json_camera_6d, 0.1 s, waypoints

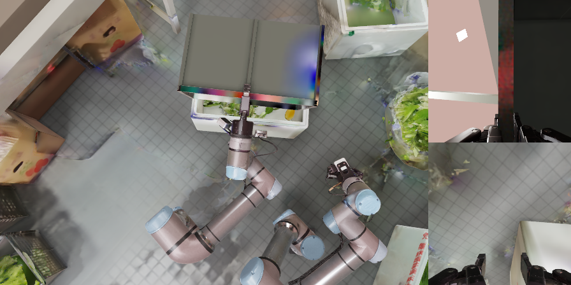R 531 105 1262, 7 -33 94, -100 -2 7, 48. L 113 -189 1020, 10 -99 -14, 9 -13 99, 17. Camera 1722, -6 -17 -98
{"right": {"position": [0.531, 0.105, 1.262], "rotation": [0.004, 0.945, 0.327, -0.997, -0.020, 0.069], "gripper": 0.048}, "left": {"position": [0.113, -0.189, 1.020], "rotation": [0.991, 0.114, -0.076, 0.090, -0.128, 0.988], "gripper": 0.017}}

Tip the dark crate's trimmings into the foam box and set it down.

{"right": {"position": [0.531, 0.105, 1.263], "rotation": [0.005, 0.944, 0.330, -0.997, -0.020, 0.071], "gripper": 0.048}, "left": {"position": [0.073, -0.141, 1.004], "rotation": [0.992, 0.102, -0.071, 0.022, 0.414, 0.910], "gripper": 0.000}}
